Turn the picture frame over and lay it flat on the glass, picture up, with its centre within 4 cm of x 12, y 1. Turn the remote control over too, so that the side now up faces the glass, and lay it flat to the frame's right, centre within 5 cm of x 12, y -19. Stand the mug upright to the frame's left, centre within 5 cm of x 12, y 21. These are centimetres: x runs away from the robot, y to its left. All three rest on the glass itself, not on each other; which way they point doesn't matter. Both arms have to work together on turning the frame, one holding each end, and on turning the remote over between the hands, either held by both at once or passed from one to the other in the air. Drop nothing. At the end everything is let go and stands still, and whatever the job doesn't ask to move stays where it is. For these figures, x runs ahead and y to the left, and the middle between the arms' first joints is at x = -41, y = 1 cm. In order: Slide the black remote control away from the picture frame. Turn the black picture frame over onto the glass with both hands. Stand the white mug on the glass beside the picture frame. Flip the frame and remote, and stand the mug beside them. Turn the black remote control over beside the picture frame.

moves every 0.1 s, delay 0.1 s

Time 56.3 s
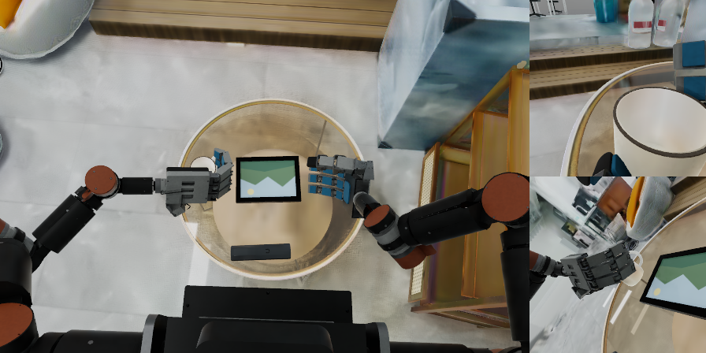C567 R530758361401498514502400499138e607671310 L449791374489551585593474527068e357738300

L495499501500500500536
L495497501500500500526
L496484501500500500518
L498472500500500500509
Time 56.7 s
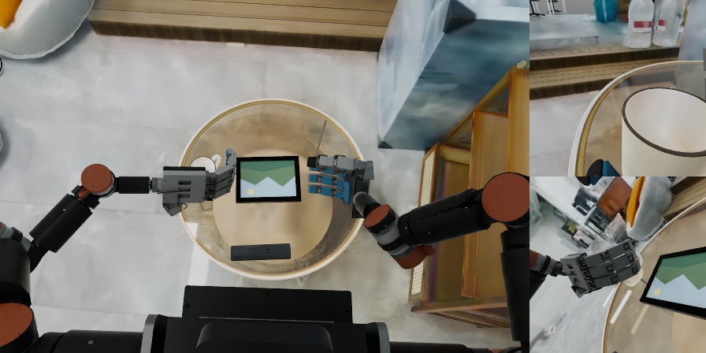C567 R530758361401498514502400499138e607671310 L447789374489551585593475527109e356737300

L500465499500499500505
L502460498499499499500
L514474486495495494505
L525489474491490490505
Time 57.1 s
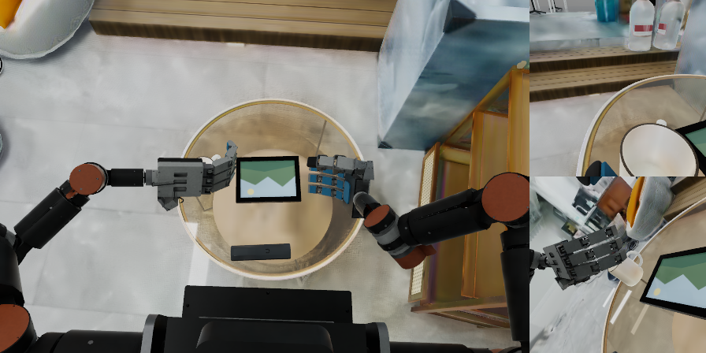C567 R530758361401498514502400499138e607671310 L449775373488554583591473530115e351730301

L530505464487489489500
L532515459485488488500
L534517457485490488500
L535516456486491489500
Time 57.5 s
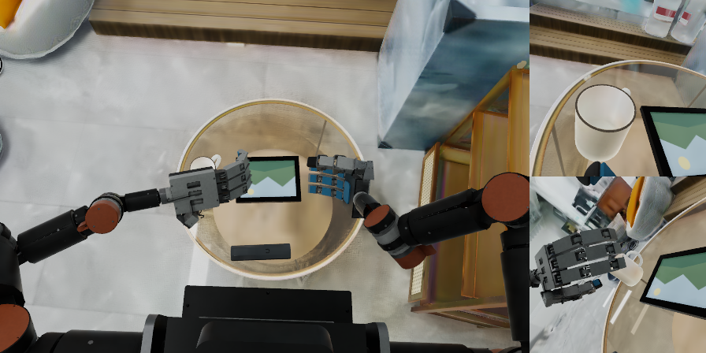C567 R530758361401498514502400499138e607671310 L461778357485573567579468553118e351730301

L535511455486492491500
L534508454486493492500
L533508454487491494500e529505511
L533510452487490496500
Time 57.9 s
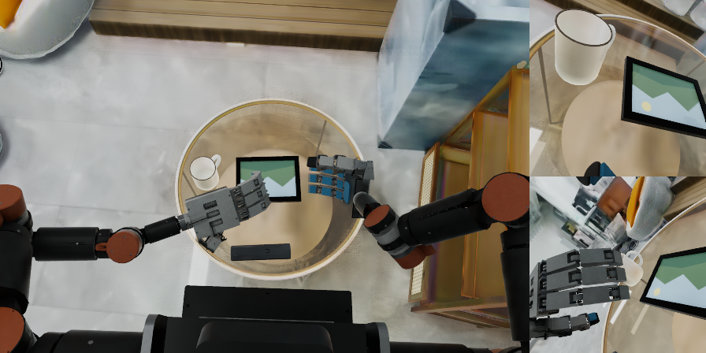C567 R530758361401498514502400499138e607671310 L475783338488587548566471570119e361725308

L528515452488489499500
L524521453490488503500
L518518462492491503500
L511512473495494503500
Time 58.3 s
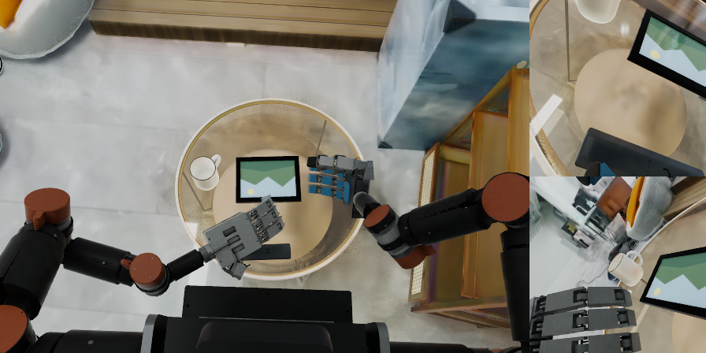C567 R530758361401498514502400499138e607671310 L485790319480593531552484584120e377733308

L504506487498497502500
L502501495e505498502
Le503496503
hold
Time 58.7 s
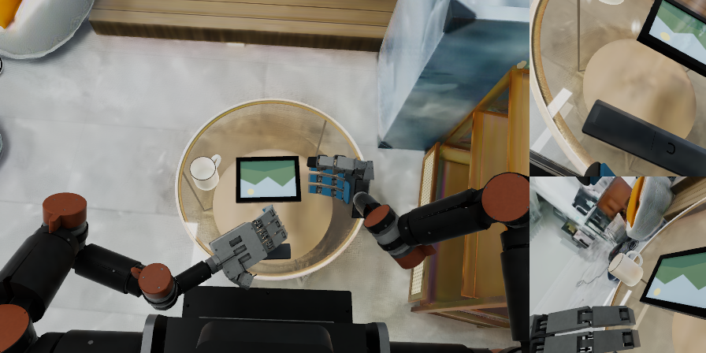C567 R530758361401498514502400499138e607671310 L487792313476593527549488586120e383737307

hold
hold
L499507500
L499515500
L499520500
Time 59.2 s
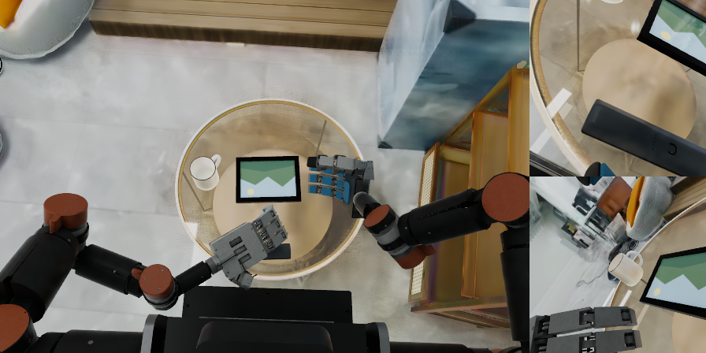C567 R530758361401498514502400499138e607671310 L487794314477593527549487586120e383738306

L499522499
L499516503501499500500
L499509508e504498502
L500504515500497500487e506493506
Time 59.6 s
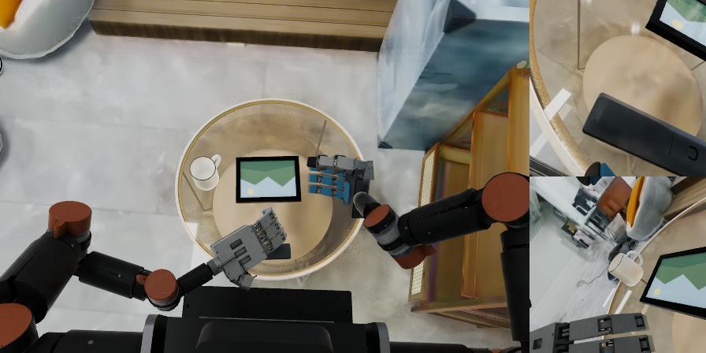C567 R530758361401498514502400499138e607671310 L487802315476593527549487586120e383742303

L500500521500495501487
L502500522500494500491
L504500522500493500490
L506501521500493500484
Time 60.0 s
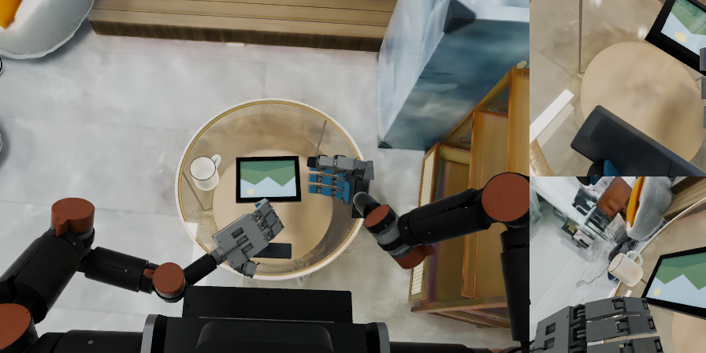C567 R530758361401498514502400499138e607671310 L487802324474593525542487590097e386740305

L509500520500493500489
L508500516500494500491
L507499512500496499495
L504500506
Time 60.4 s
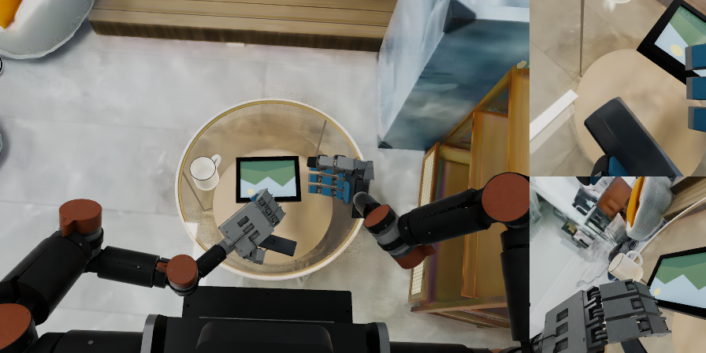C567 R530758361401498514502400499138e607671310 L491803331471593523533487594077e391741304

hold
hold
hold
L499499497
L498500495
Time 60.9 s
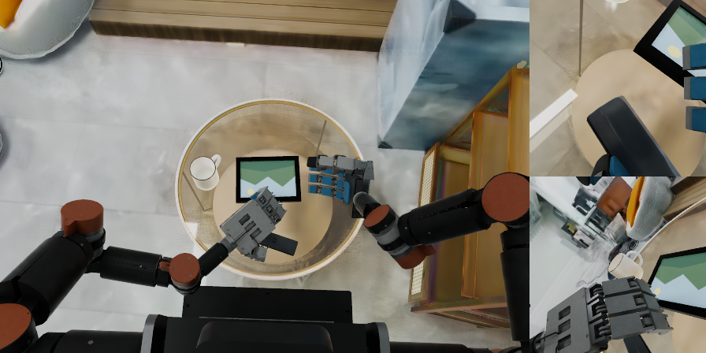C567 R530758361401498514502400499138e607671310 L491803332472593523532487594075e392741303

L502501492500497500500
L507500489500494500500
L513500488500491500492
L516501488500489500492
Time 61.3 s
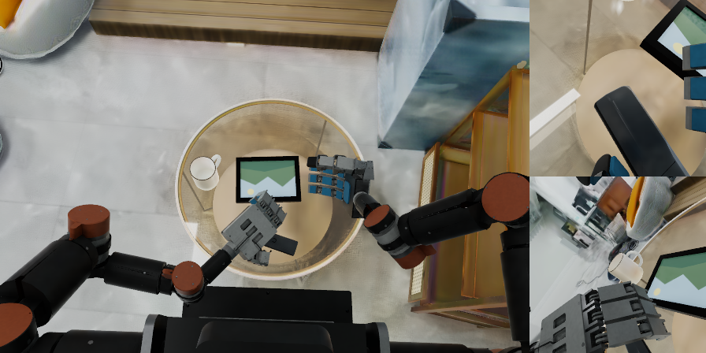C567 R530758361401498514502400499138e607671310 L493803329470593521525487596072e396744300

L513502492499493500493e519518478
L508502497499497500493e508514483
L505503503500498500484
L506503506500499500487
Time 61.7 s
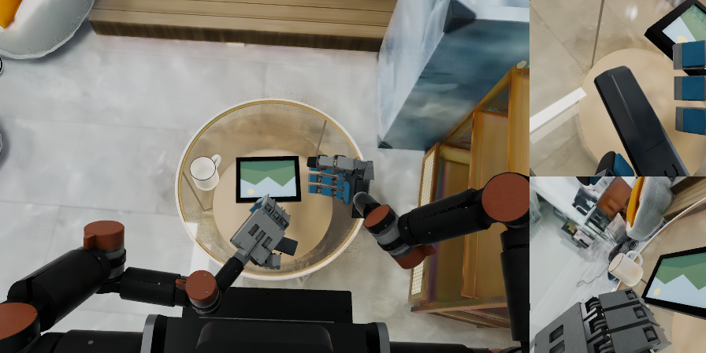C567 R530758361401498514502400499138e607671310 L497803327468593518517487598051e403750293

L504502504500500500484
L501501502500500500484
L501501501500500500494e498506494
L500500500500500500492e498506494
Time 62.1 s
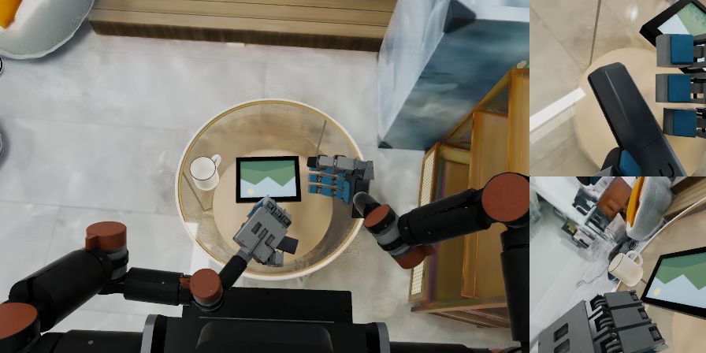C567 R530758361401498514502400499138e607671310 L499804328468593518516487598024e405750292

hold
hold
hold
hold
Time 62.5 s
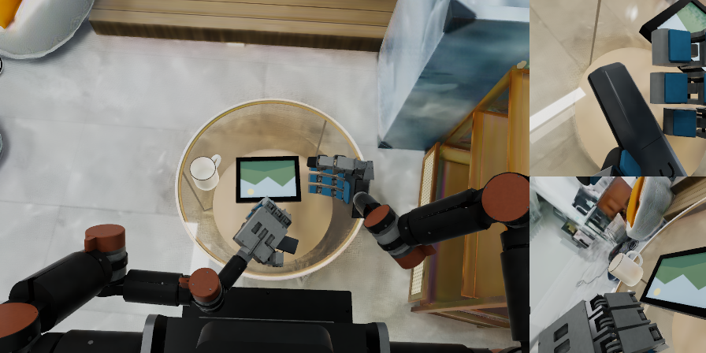C567 R530758361401498514502400499138e607671310 L499804328468593518516487598020e404752291

hold
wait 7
R497492504503497500482 L500494502
R495485508507495500482 L499488503
R492474516513491500462 L499477506
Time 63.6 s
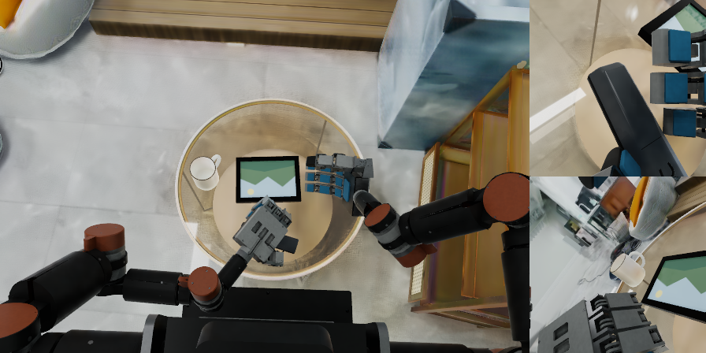C567 R529756362401498511502400495121e608670310 L499802328468593518516487598020e404751292

R488465522517487499464 L499469508500499499500
R490464520518487497496 L501466520498496495500e498492509
R492467517519487496495 L503466531497493492500e500492508
R494473515519487495500 L503467540495489489500
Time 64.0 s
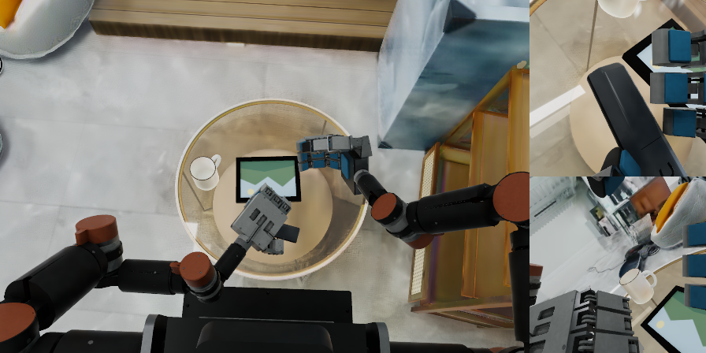C567 R524742370400501492501404470076e611668309 L499789335471595514512488599020e403747296

R497478513518487493500 L504468544494488487500
R499484510518488491500 L504466544492488485500
R501489509517489491500 L504466542490489483500
R501494507517488490500 L504468534488492481500
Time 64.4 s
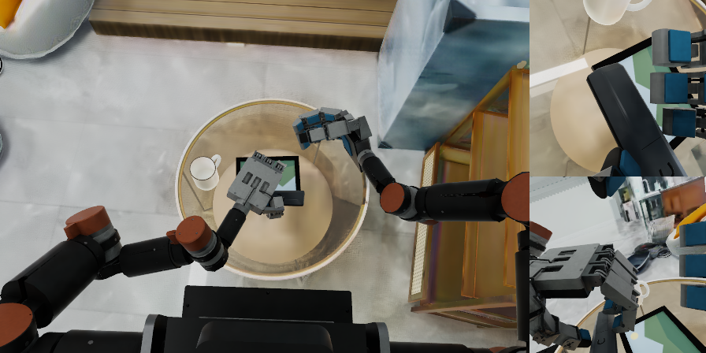C567 R523733375405518475498416445073e614667309 L501775353491600499493501600019e405742301

R503498506518489489500 L503472526486495480500
R504501505518490488500 L502479511484499479500
R504503504519490487500 L502483499482502478500
R504503502519489488500 L498486491482504479500
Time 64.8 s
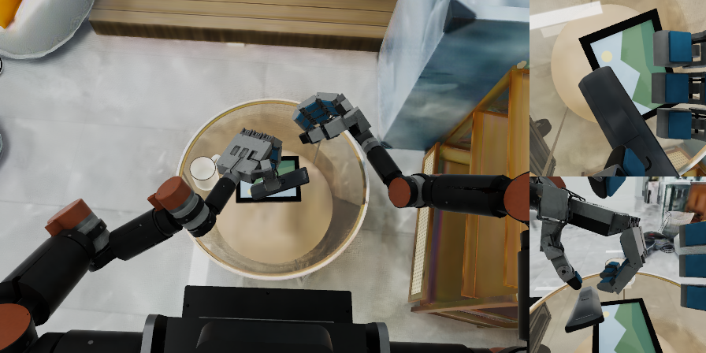C567 R524732377416544468496435424073e616669310 L504765360522594474493528596017e400738305

R504504501520489487500e507508502 L495486485482504479500
R504504500521489487500e506507502 L491487485481502481500
R504502498520488488500 L490485486479501482500e472497502
R503501496521488488500 L491483491477499484500e478494503
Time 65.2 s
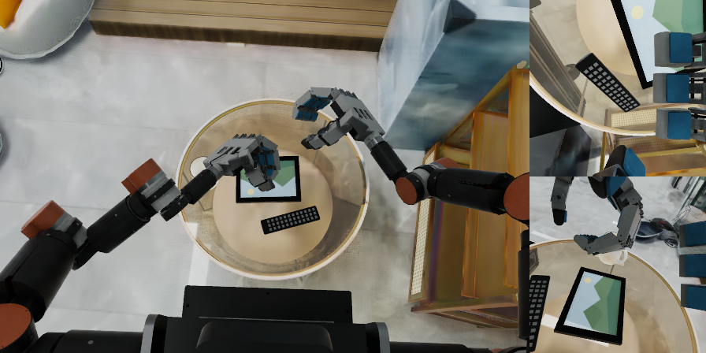C567 R525734377433569472500462408073e617671310 L502758353546571446510556582018e388739306

R502499494522488489500 L491483495477498486500
R501498491523488490500 L494482497476497487500
R501496490523488491500 L497483498475496488500
R501495488523488491500 L501483497475497488500
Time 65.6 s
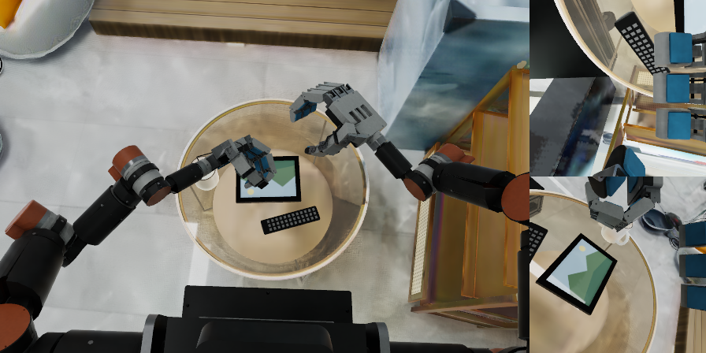C567 R526733374451587488515495401073e617671310 L499750351559535428522579557018e382738307

R500495487523488492500e502502500 L504485496475498489500
R499494485523487493500e503503501 L507485493474498489500
R500494485522488495500 L509487491474498489500
R500495484522489495500 L511490489474498489500
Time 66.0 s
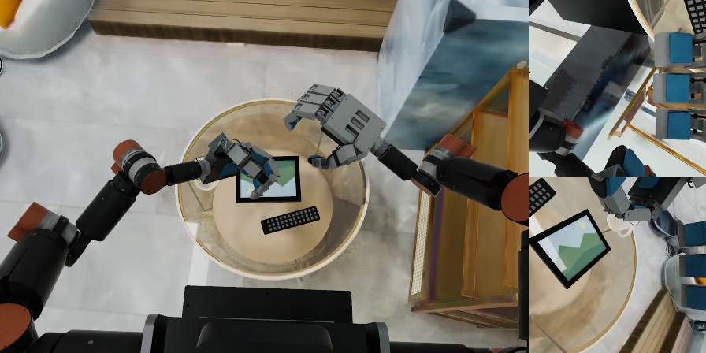C567 R526730368463592512534526410073e616671310 L501744348565494424534591522018e385738307

R499496484521490496500 L512493488475499489500
R499496483521490497500 L512496487473499490500
R499498483519490497500 L512499488473499491500
R499498483518491497500 L510501490478499492500
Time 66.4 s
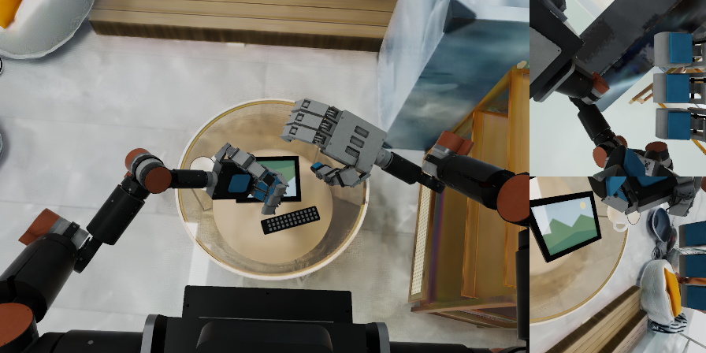C567 R525728360465586537550550429073e614672310 L506741343563455436547587485018e390742304

R498499483519491498500 L508502492482499493500
R498499482517491499500 L505501495490499496500
R498500482516491500500 L502500498497499499500
R499501488512494500500
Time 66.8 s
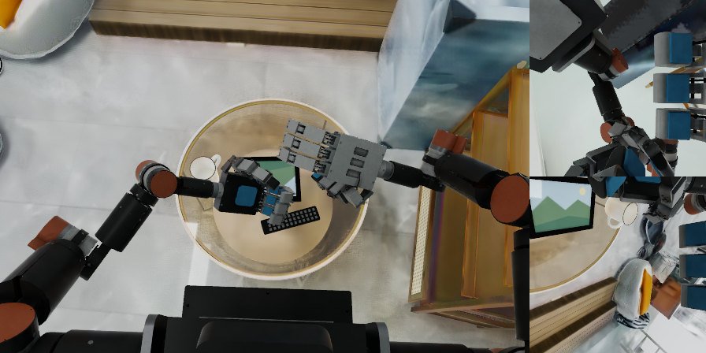C567 R524727353462575555560565453073e612673310 L508741340560438449554578468018e393746301

R499501492507496499500
R499500496503498500500
Re505502501
Re505501501
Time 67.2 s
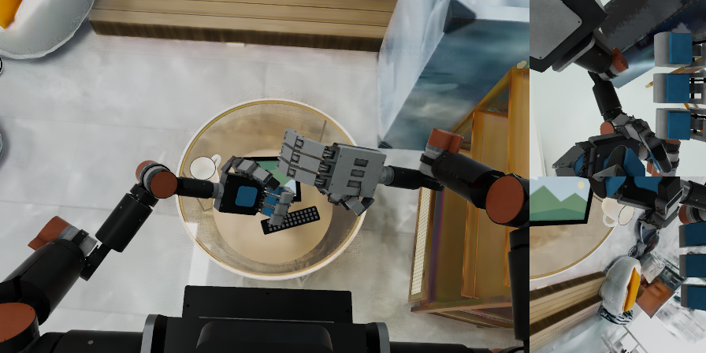C567 R524728350459569559563569463073e611674311 L509741340560438449554578468018e393746301

hold
hold
hold
hold
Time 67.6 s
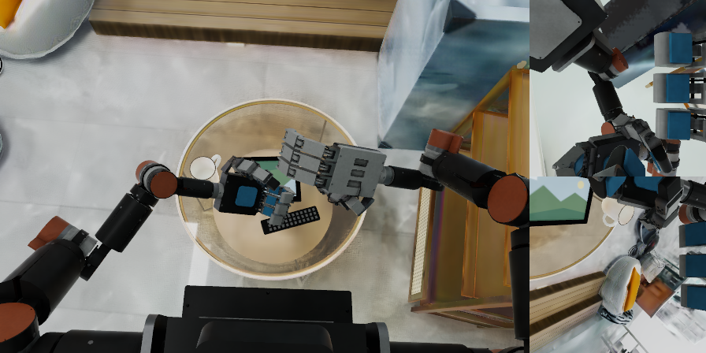C567 R524728350459569559562569463073e612674311 L509741340560438449554578468018e393746300

hold
R501504499498501498500 L494502498493499498540
R502508498495503497500 L488504496487498496540
R504516497490505495495 L478508491477496494540
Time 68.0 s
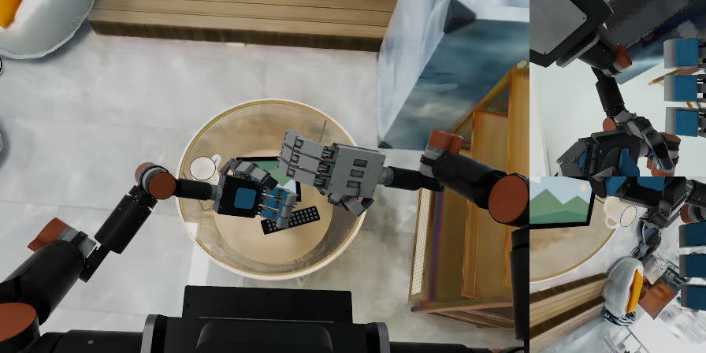C567 R524729349461572558563567460073e612673311 L507742339559433455556574463046e391748299

R506523496486507492495 L469511487467494492540
R507526495485508492500 L468515486465495493540
R507529495485509492500 L470517485464495493540
R508531497485510492500 L472517486463495494539
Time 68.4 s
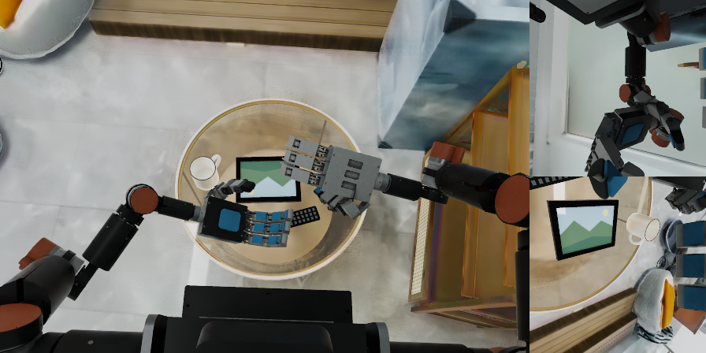C567 R527740348476586545564549440068e613671310 L494746334553416499566543438109e382757289

R509531498485510492500 L473517486463497495523
R509531499486511492500 L476515489463497496507
R509531500487512492500e507504502 L479514491463496497500e492512475
R509528501488512493500e507504502 L482512494463497497500e495510479
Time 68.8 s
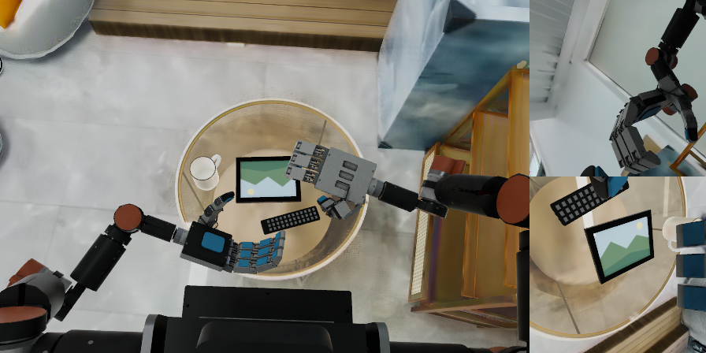C567 R531754347493596526556526421068e613670309 L483753330548428550571499430138e374763278

R508523503490512494500 L483511497463497497500
R509521505492512492500 L485511499463496500500
R510519507494512492500 L487510501464496501500
R512518508497511492500 L488508502464496502500
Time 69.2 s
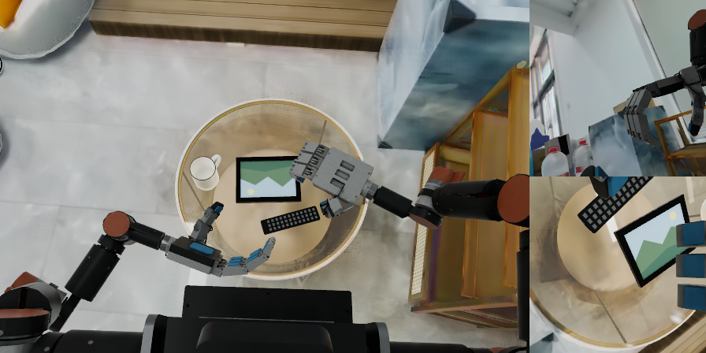C567 R535764349507599512542508409068e614671310 L476759329544470585575461447139e371765272

R514519508499509491500 L489508503464496503500
R518521507500507490500 L489509503464495505500
R521523506502506489500e500507502 L490509502465494507500
R523524504502505488500e500508503 L492509500466493507500e501497507
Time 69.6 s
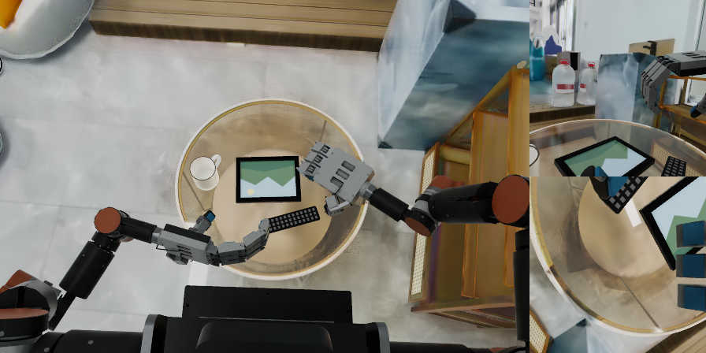C567 R542773353523597510530503405068e612672310 L471763330537526589583447481139e368764274

R523524502502504488500 L492511499465492508500e502497508
R524523501503503488500 L494513497466491508500
R524523499502502488500 L495516495467490509500
R519518499501501491500 L495522491468487510500
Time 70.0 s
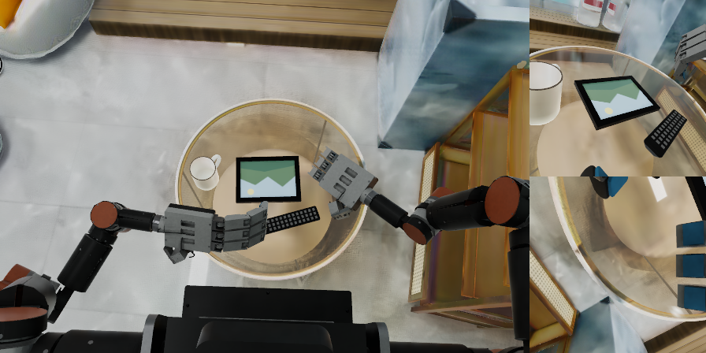C567 R553783354542590511525501403068e610675311 L468769329519574565590460520139e368762278

R513512499501501494500 L495527490469485511500
R507506499501500497500 L491535488470483512500
R501502499 L487541487473482512500
L488534489481486509500
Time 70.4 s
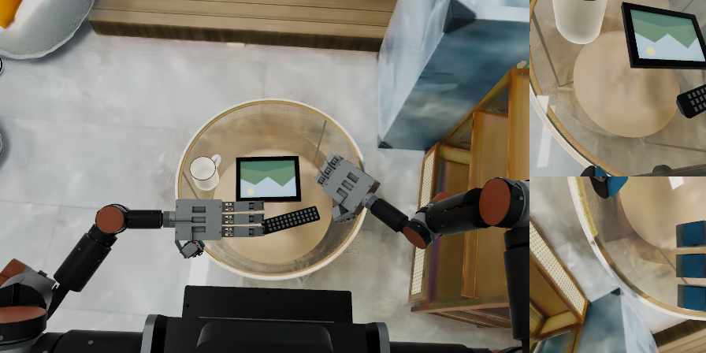C567 R558787353549586512524500403068e608677311 L464783324491597523584495554139e365761279

L491524493488490506500
L495511497495496503500
L499503499
hold
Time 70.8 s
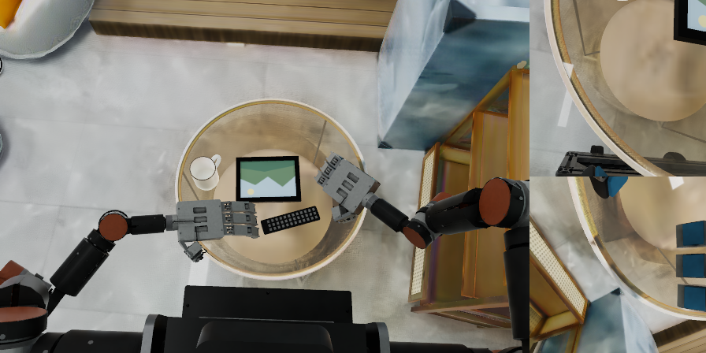C567 R558787353549586512524500403068e609677311 L461792321481598507577511563139e363761277

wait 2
L500506500
L500513500
L500519499
L500523499
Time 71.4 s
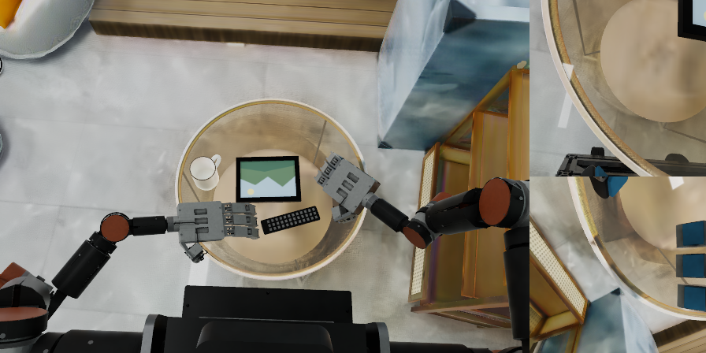C567 R558787353549586512524500403068e609677311 L461796321481598507577510562139e364762275

L505516501
L511508502
L518502503500499499500
L523500503
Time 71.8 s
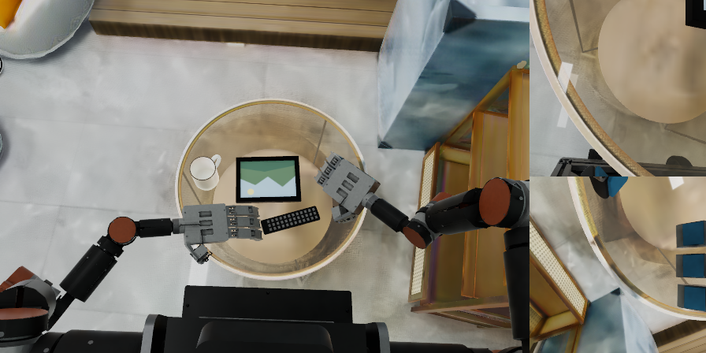C567 R558787353549586512524500403068e609677311 L464801322481598507577510563139e368764274

L524500502500498500500
L525499501500497500500
L525499500500497499500
L524499500500497500500
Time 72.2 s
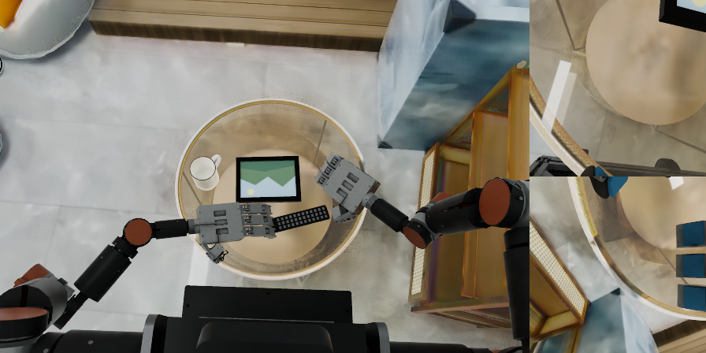C567 R558787353549586512524500403068e609677311 L475802322481598506575510566139e376765274

L524500500500497500500
L524499502500497499500
L525499501500497500500
L525499501500497500500
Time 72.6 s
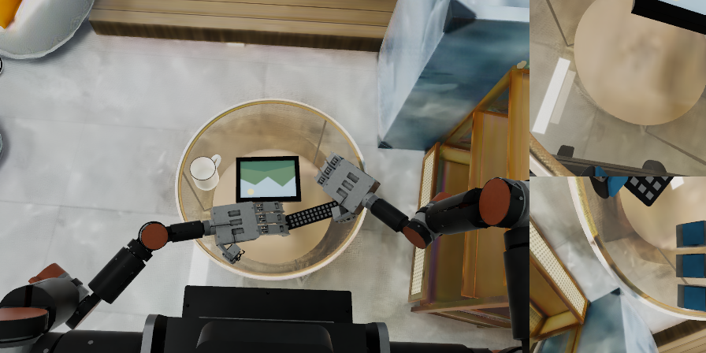C567 R558787353549586512524500403068e609677311 L485802322481598505571510569139e384766274

L525499502500497500500e525501497
L524500502500497500500e526501496
L523499502
L521499502500498500500
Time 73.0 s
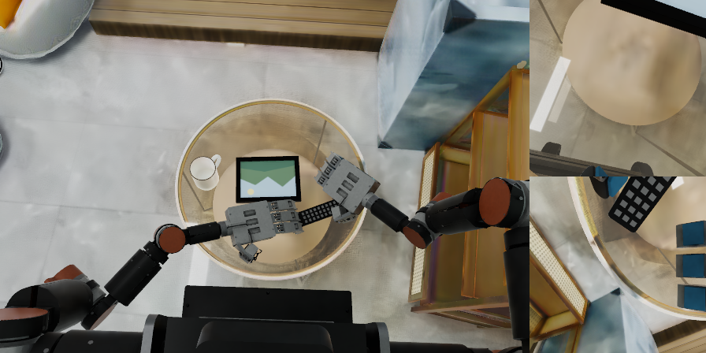C567 R558787353549586512524500403068e609677311 L495802323481598504568510572139e394766273

L513498502
L505496500
L498486498
L494476497
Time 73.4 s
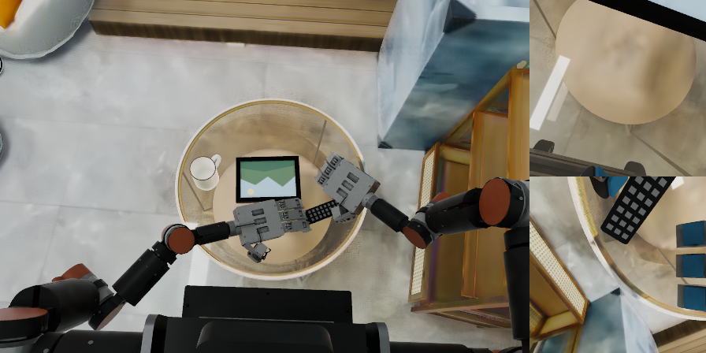C567 R558787353549586512524500403068e609677311 L500800323481598503567511574139e398765274

L494478499
L495484500
L497492500
L499498500
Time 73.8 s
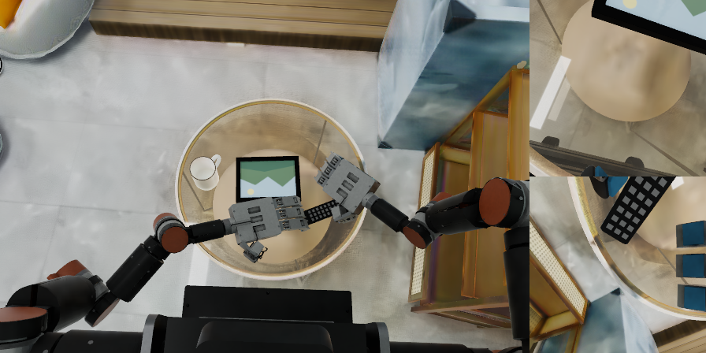C567 R558787353549586512524500403068e609677311 L498792322481598504567510573139e395765276

hold
hold
hold
R499505499 L498492508504498498474
R499509497500502500500 L496483517507497497474
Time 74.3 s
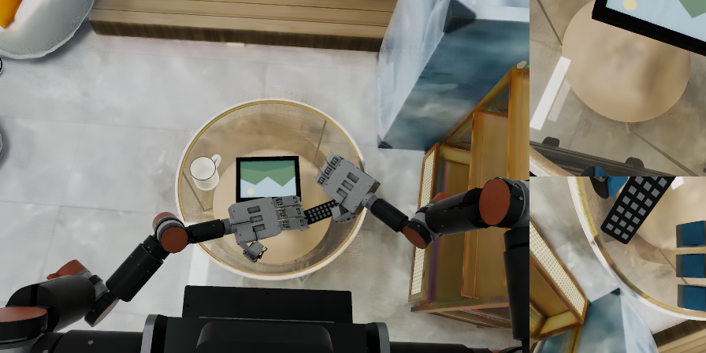C567 R558788353549586512524500403068e608677311 L497791323481598505567509574126e395764276

R499516495500503500500 L492473526513497496466
R498521493500503500500 L489463534518496495465
R498521493501503500500 L490462532522497497500
R498520494 L492463530525498498500
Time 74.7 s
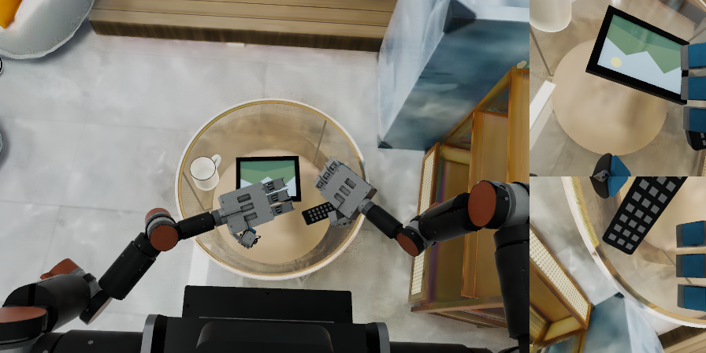C567 R557795351549586511520501402068e606684312 L494778335487595527563487577072e391764277

R498516496500501500500 L497469521526501501500
R499511498 L501476513527503504500e494498502
R499508500500500500492e504509501 L507480505526506504500e495499501
R499506502500500500492e504508501 L511483497524509504500
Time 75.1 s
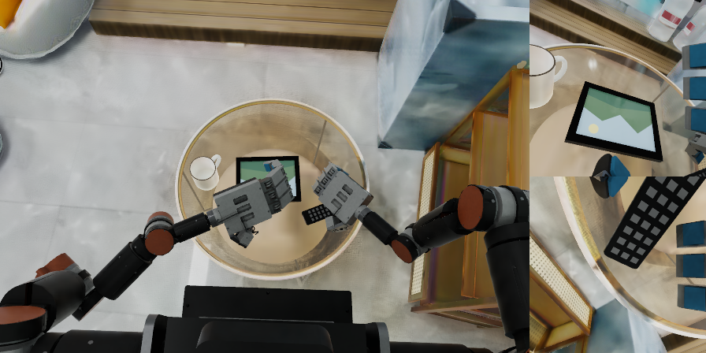C567 R556801350549586511519502402066e605691313 L494764344487576564565457563073e387763279

R498504504499501501488 L509479493520511501500
R496504505500500500489 L507475490516513498500
R497502504500500500488 L499468491508515493500
R498501502500500500489 L491461493502516489500
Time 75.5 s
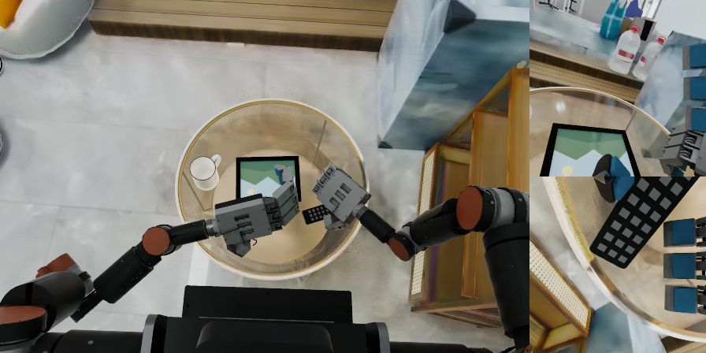C567 R555802352549587510518501402042e605693313 L497754341503554584573442535074e386763279

R499500502500500500484 L486454496497518488500
R499500500500500500487 L484450497493519489500
L487446501491520491500
L491447504488521492500
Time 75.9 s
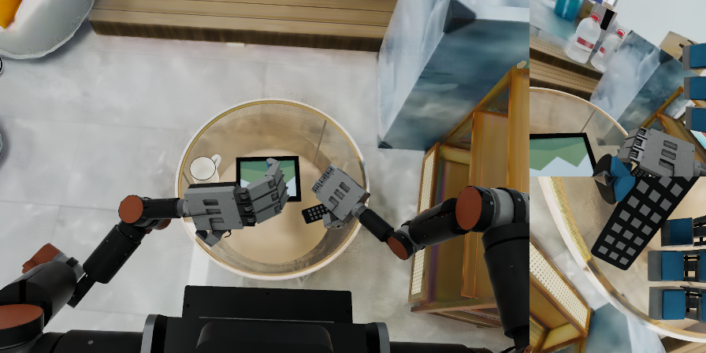C567 R555802352549586510518501402023e605693313 L491734338536557574570431519074e384757289

L501448508487520495500
L510451511486520498500
L512462509490515500500
L512474507493509501500
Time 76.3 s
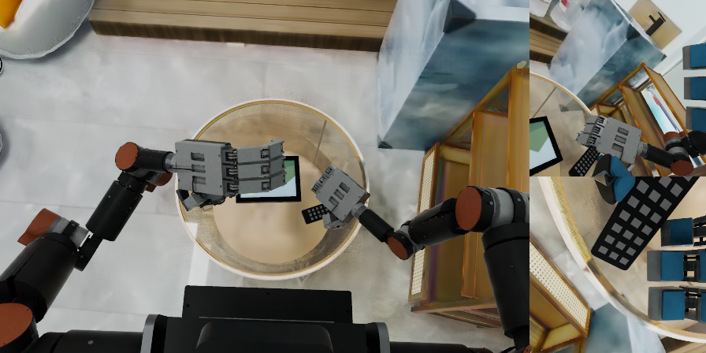C567 R555803352549586510518501402023e605693313 L493714341557568546571431512075e391740306

L507488504496504501500e516484508
L502496501
hold
hold
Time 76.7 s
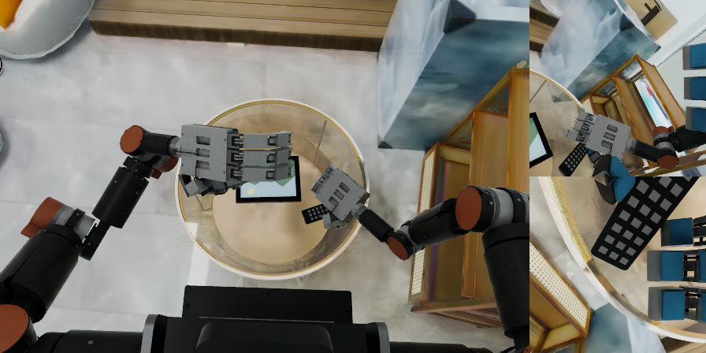C567 R555803352549586510518501402023e605693313 L495709342559570540573433512075e397733310

hold
R500498500
R500496500
R501491501
R501488501
